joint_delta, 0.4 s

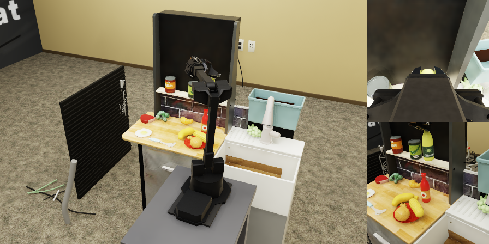R joints 35 -6 11 -49 50 66, 356 129 261, 83 -13 -53, -16 -99 -1, 17. Camera -847 -311 776, 79 37 -49, 42 -91 0

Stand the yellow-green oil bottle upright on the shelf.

R460564469490455501483
